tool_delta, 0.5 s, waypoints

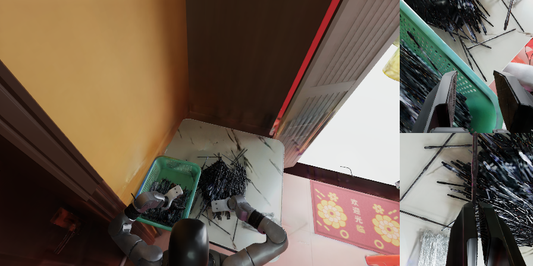R 131 946 311, -24 94 23, -13 -27 95, 3. L -69 917 309, 66 74 12, 45 -26 -86, 33. Camera 1102, 1 77 64, 100 -1 0

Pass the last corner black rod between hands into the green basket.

R506510495494501495497 L504507505497500500501
